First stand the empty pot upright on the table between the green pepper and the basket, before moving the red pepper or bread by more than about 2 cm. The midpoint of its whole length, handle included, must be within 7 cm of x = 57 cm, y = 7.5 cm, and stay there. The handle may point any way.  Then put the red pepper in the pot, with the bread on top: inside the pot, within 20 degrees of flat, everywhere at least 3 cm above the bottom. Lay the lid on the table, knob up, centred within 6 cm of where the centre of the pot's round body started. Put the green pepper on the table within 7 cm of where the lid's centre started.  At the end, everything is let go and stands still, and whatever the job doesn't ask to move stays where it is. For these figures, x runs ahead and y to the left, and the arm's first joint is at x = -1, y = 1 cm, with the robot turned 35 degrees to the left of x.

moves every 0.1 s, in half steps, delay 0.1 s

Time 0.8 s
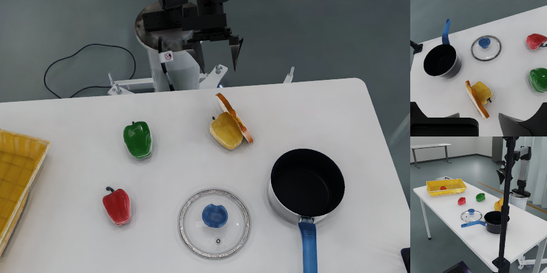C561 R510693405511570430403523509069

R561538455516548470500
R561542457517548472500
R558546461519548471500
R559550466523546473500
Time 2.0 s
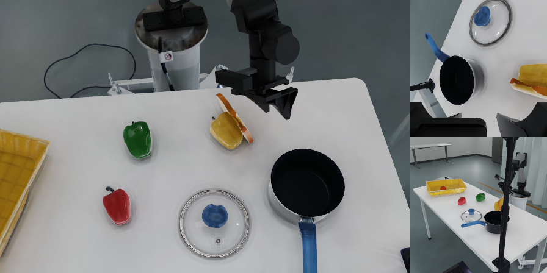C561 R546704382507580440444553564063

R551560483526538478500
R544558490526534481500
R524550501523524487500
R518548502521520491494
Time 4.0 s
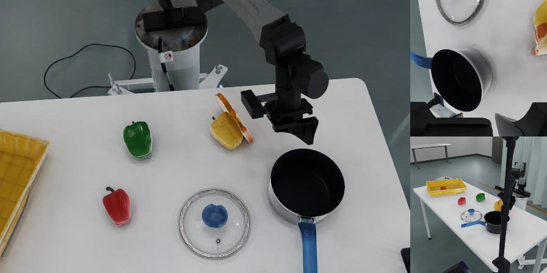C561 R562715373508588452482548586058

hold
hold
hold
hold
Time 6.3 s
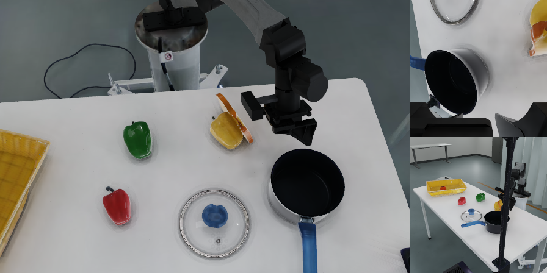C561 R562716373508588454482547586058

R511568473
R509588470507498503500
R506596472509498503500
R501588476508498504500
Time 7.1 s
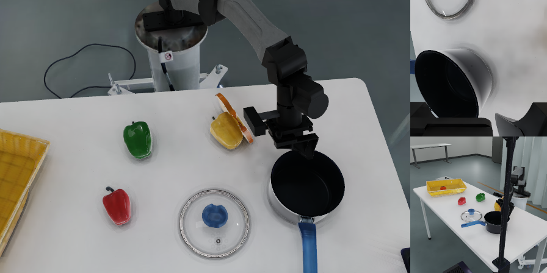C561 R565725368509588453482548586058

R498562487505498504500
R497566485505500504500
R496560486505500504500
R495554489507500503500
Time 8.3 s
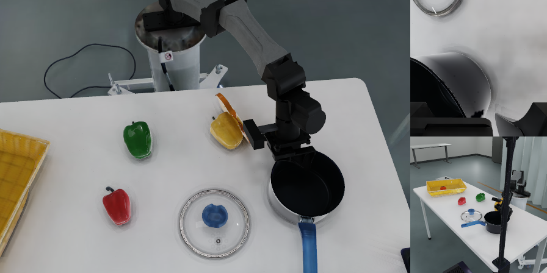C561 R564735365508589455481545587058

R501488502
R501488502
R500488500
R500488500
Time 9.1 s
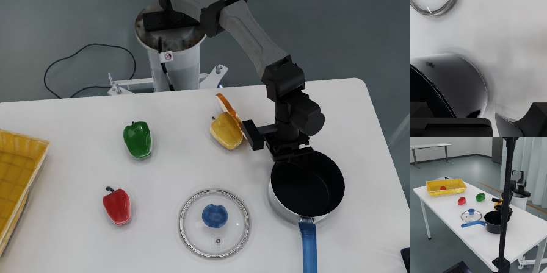C561 R564736366507590457481544588058

R504482495
R504488495
R504492495
R502492496
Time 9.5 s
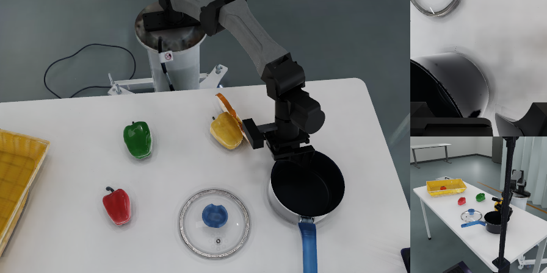C561 R564734366508590456481544588058

R502492496
R502494496
R502494496
R502494496
R502496499
R499506503
R496514505
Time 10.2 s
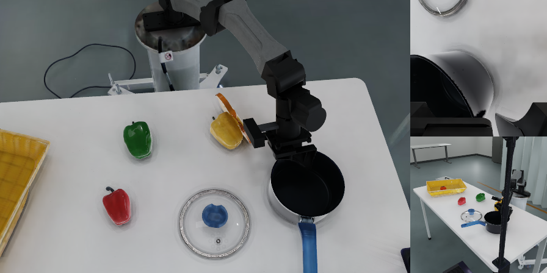C561 R565732365509588454482547586058

R496514505
R497514507504500502460
R496514505504500502460
R498512504502500503460
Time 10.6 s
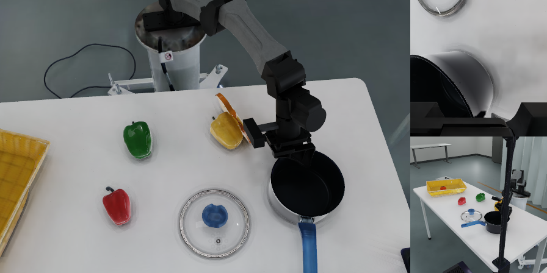C561 R565732365509589455482546587034

R498508501501500502477
R499506491497500502487
R503500486494502502492
R503500486494502502492
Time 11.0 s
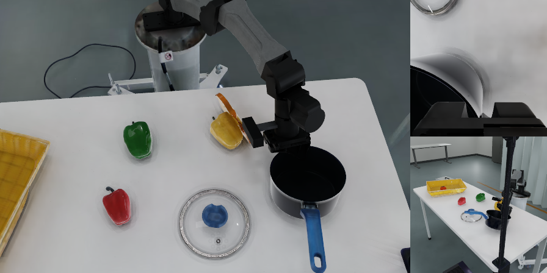C561 R564733367509590458481543588008

R503500486494502502492
R501484487493502500492
R501468490493502500492
R496444498493500500492
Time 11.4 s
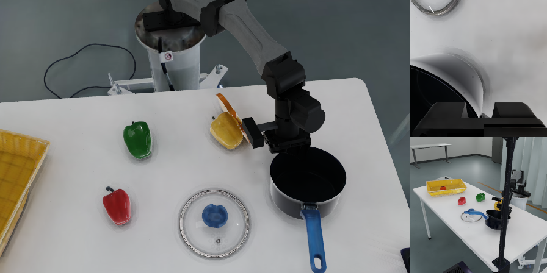C561 R564733367508590458481543588008

R493420504490500499492
R494396509489500498492
R492372510485500496492
R492358513484500494492
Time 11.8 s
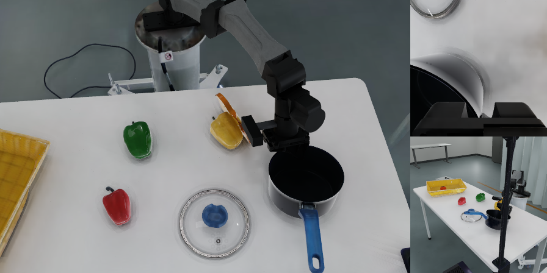C561 R563733369505592460480540589008

R494346506479500490492
R502350496475500488492
R507364488474500486491
R509382484477500487491
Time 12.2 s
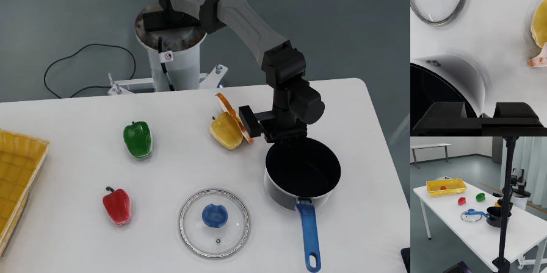C561 R560728372504592462479538590010

R508400487478500488491
R510406486481500489491
R512414485481500489491
R511412483480500487491
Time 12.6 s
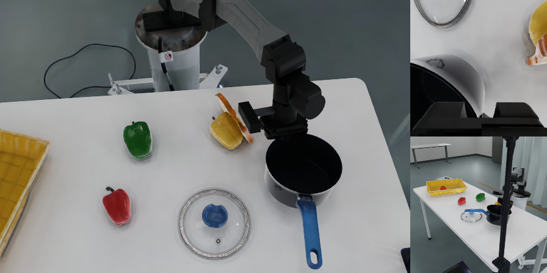C561 R560724372504592461479539590010

R511430483481500489491
R507454488488500493491
R506474491492500496491
R504496492
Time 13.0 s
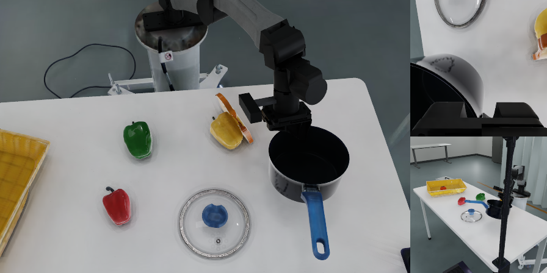C561 R561713370508588453481548586010

R502524499
R497532507508500504491
R497528507507500503491
R498528504507500503491
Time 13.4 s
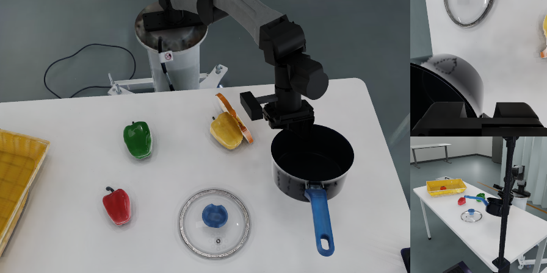C561 R562711369510586451482550585010

R498522504
hold
R505494497
R505494497
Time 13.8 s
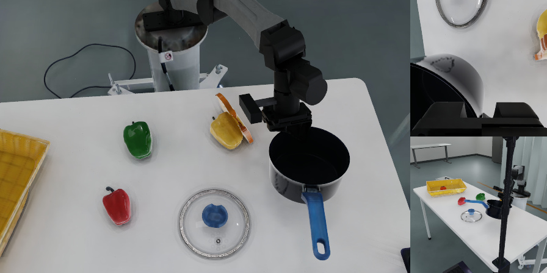C561 R561714370508588454481547586010

R475456509
R448418523499498498491
R423402522
R406386510495496496491
R394402503495496496491
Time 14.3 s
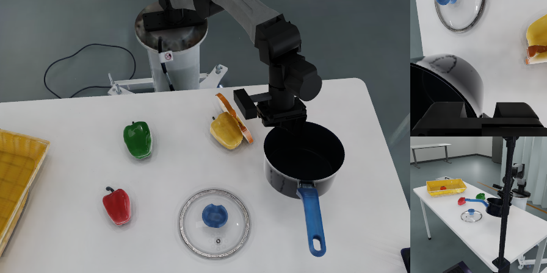C561 R556710372507589455479545587010

R394436510499494498491
R402468522504492499491
R417486526506488498491
R428482526502486496491
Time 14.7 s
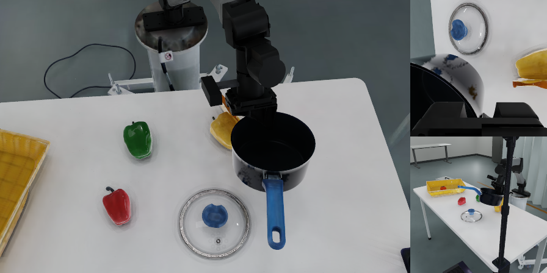C561 R535701372505589455480545587010

R432470524497484492491
R428456519493486490491
R426446515491488489491
R424450512489488491491
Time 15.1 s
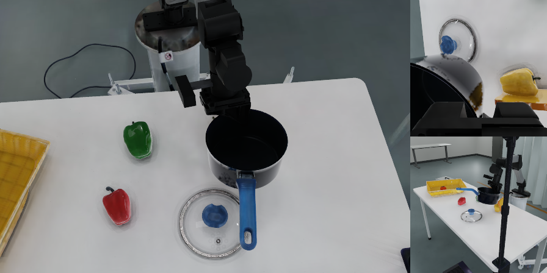C561 R523702375506591459477541588010

R426460515492488491491
R428472521494486492491
R430482525499484491491
R431486526499484491491
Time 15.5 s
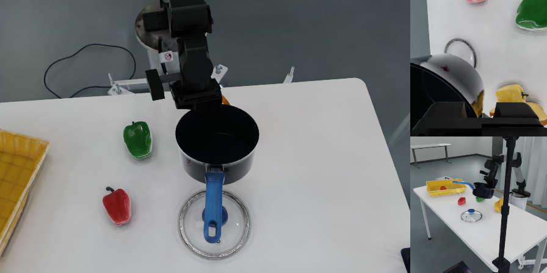C561 R507698376506590457477543587010

R434488527498484489491
R435488529498484489491
R437486528497482488491
R437482525497482488491
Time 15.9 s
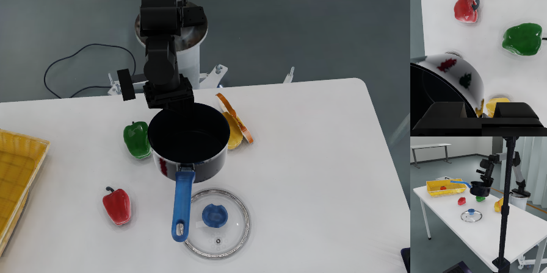C561 R492700378506591459474541587010

R438482526496482486491
R442484529496482486491
R444488532498482487491
R447492533500482486491
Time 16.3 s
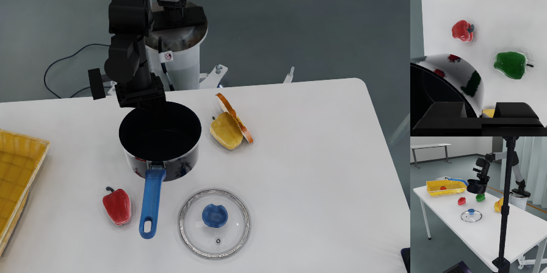C561 R476700379505590458472542586010

R450496533501482483491
R450502533502482482491
R452508532504482481491
R451514528504480481491
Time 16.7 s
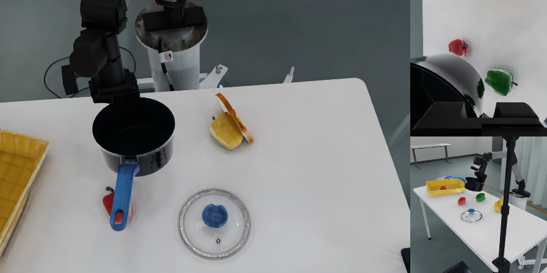C561 R461701382504590457469542585010

R453520524504480478491
R456528524506480477491
R460530527508482476491
R461528528507482474491
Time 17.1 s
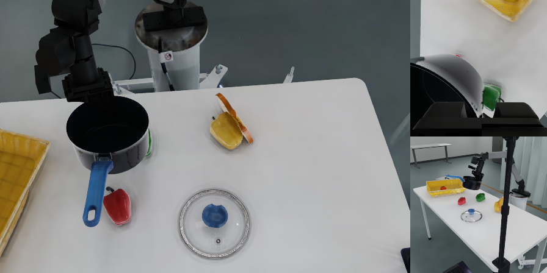C561 R446703384503590457466541584010

R463526527506482472491
R466522525503482472491
R475520524503484472491
R489518524503484469491
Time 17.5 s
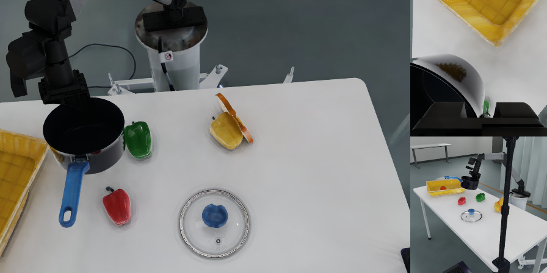C561 R431707386503591459463539584010

R504516521503484469491
R518514519504484466491
R531516518504486466491
R540518517503488465491
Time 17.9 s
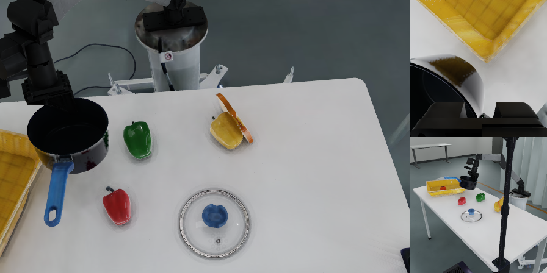C561 R422709387502591460460538583010

R545520518503490465491
R544522516502492463491
R543528515502492463491
R539532512503492465491
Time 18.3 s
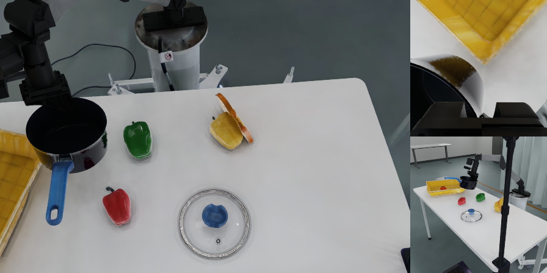C561 R421710388503592460458537583010

R538530511501494466491
R540526507501494466491
R544522505501494466491
R547518505500494467491
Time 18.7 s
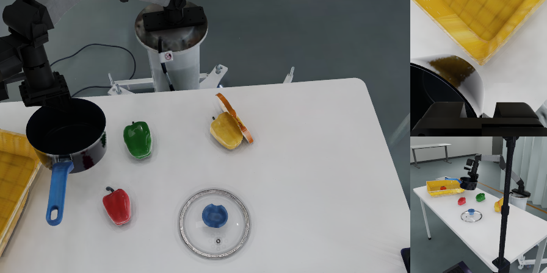C561 R420712389504592461458537583010

R547516505500494467491
R547512505500494467491
R544508505498494468491
R541506504497494471491
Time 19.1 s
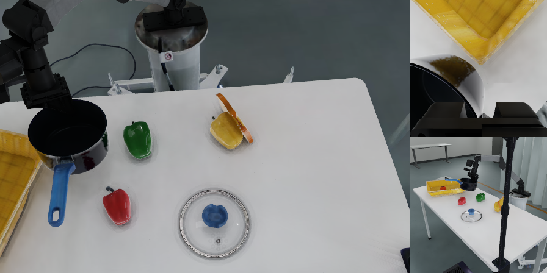C561 R421714389507592462459538583010

R535500503498496475491
R530496502498496482491
R522492497497496488491
R514492496496498493491
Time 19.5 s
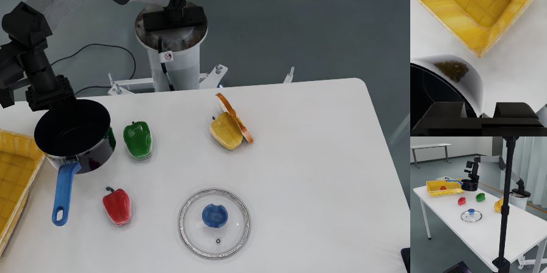C561 R424715391515591463462540583010

R508492494
R504496495
R501496497
hold
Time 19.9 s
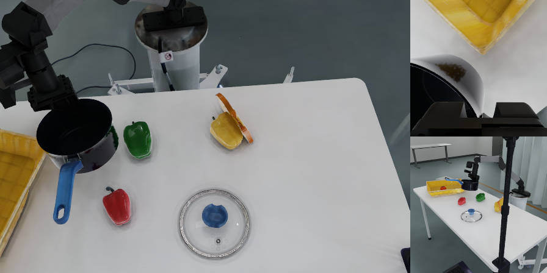C561 R425714390518590461462543582010

hold
R497518499505498504491
R494540499509496506491
R490560499513496508491
R486574500517496511491
R486566500518496512491
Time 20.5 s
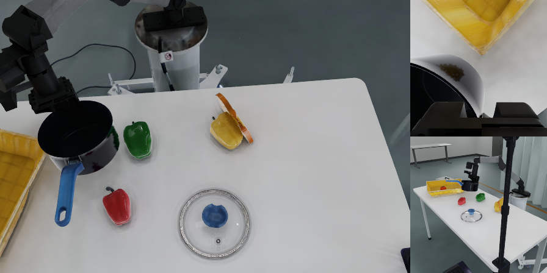C561 R426717390519591463462542583010

R482560502516496513491
R479548502513496516491
R477536501509496518491
R476530499507496517491
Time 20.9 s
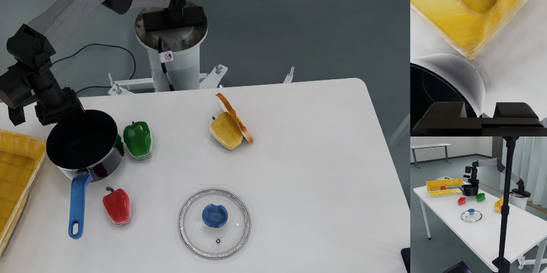C561 R426726390519594471461535585010

R477530498507496517491
R478532500507496514491
R479534502509496513491
R481530503509496513491
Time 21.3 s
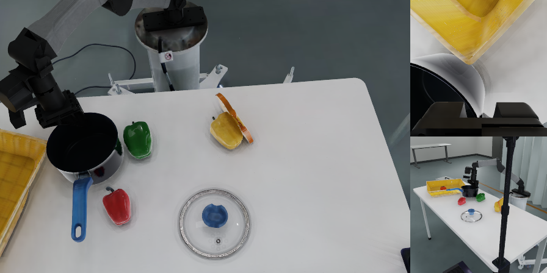C561 R425728390518594472459533585010

R481524503509496513491
R481518501507496514491
R482510498504498514491
R483506499503498512491
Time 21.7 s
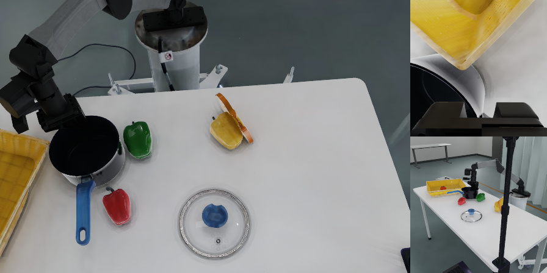C561 R425732390517595475458530585010

R481506501503498512491
R481506501503498512491
R481506501503498512491
R481506501503498512491
R484506501504498509536
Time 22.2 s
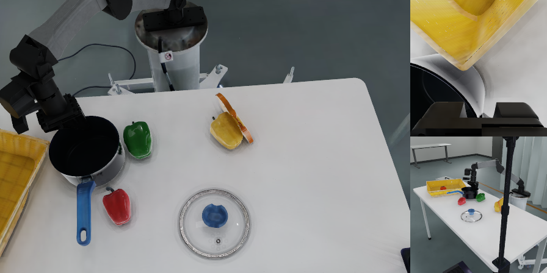C561 R424732390516595475457530585010

R489504502503500508536
R495506503503500505531
R501520519513500501509
R505520526516502499500
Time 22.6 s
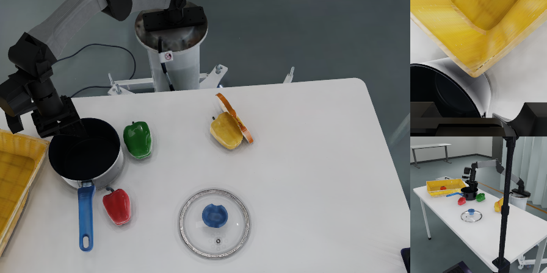C561 R422730387512595470455532583047

R503518527516502499500
R504518524513502498500
R503516519511502498500
R504514514508502497500
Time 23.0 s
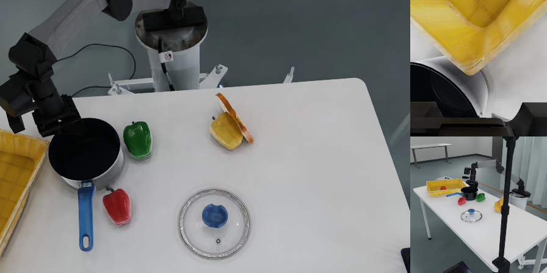C561 R422731389512596474455529584045

R502508506
hold
hold
hold
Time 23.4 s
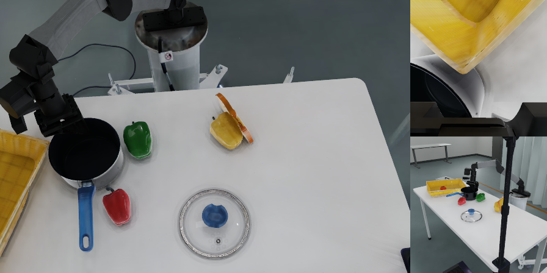C561 R423732390512596476455527585045

R498460501485498496506
R496418505470496494506
R504378492460486500510
R500336474447480511505
R496354464451482516507
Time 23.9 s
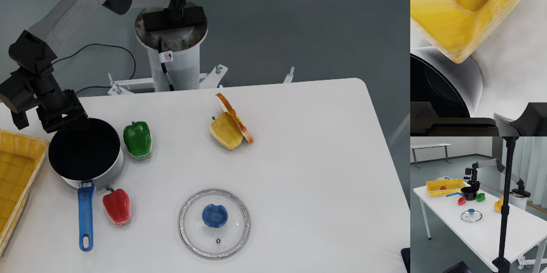C561 R424728393517595473455532583055

R510390457458474523500
R520430453468468528500
R528454445473462535500
R532460443476458540500
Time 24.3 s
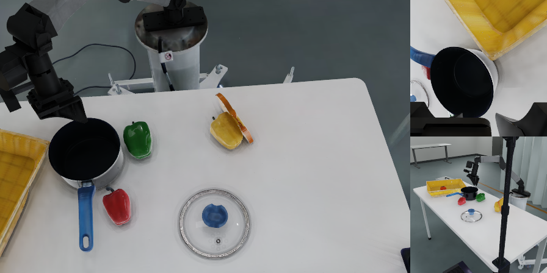C561 R425716388513591459443540572059

R527454443475458545507
R515444447474462548507
R511442447473462549507
R510444446470464549500
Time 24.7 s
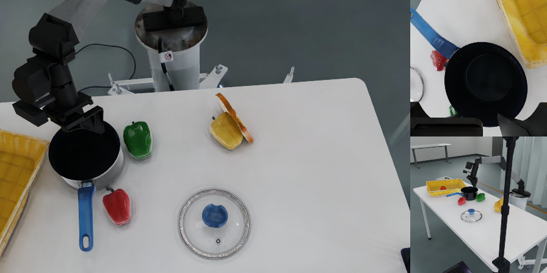C561 R433717381508590457423533555067

R510452446472462548506
R512456442472462548500
R515460435470462549500
R516462434470462549500
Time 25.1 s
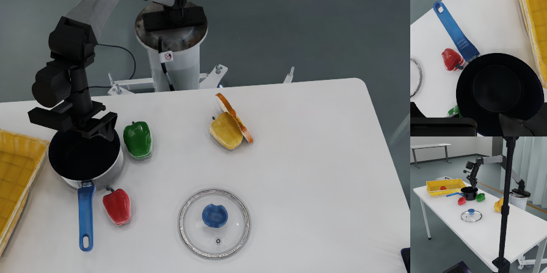C561 R437717375500587451409521536073

R515464432470462549500
R513464429467462548500
R515464428467462548500
R516464427467462548500
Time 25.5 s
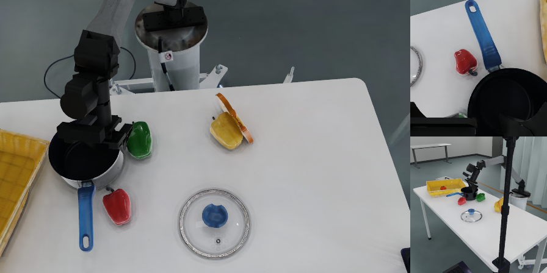C561 R442722368495584446401505516073

R515458425468464545500
R513456429467466541500
R506454436471472536500
R498456453474482527500
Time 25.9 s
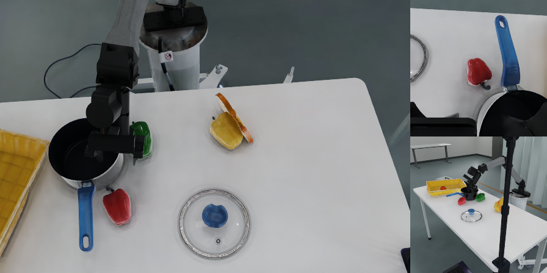C561 R447725360492578438401487497073

R500458460478484522500
R498464465482488519500
R502466467483488518500
R503470469483488518500
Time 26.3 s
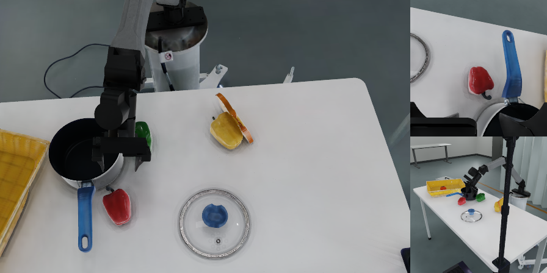C561 R447724356490574433403478490073

R509478470487486516500
R508482473487486513500
R507480471487488513500
R501482476488492511500
